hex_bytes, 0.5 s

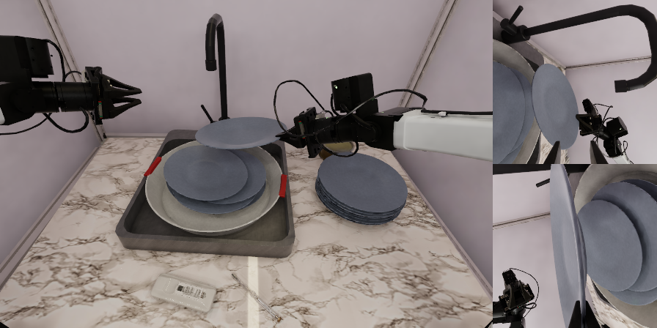R 90 332 506, -77 44 47, 31 89 -33, 3. L -247 241 523, 79 23 56, 29 -96 -1, 24. Camera 563, 1 64 77, 100 -2 0

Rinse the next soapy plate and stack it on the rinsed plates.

A5AA4C17480BA2B8ADFFF6FB24B98697F75B7E7BE6
